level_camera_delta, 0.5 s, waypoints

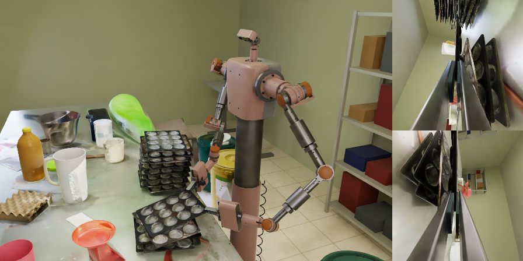R -35 896 1566, -47 17 -87, -16 -98 -11, 3. L 55 900 1384, -85 8 52, 16 98 10, 3. Camera 1035, 0 34 94, 100 0 0

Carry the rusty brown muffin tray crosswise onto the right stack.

R513358636497508509497 L499360631498508509497
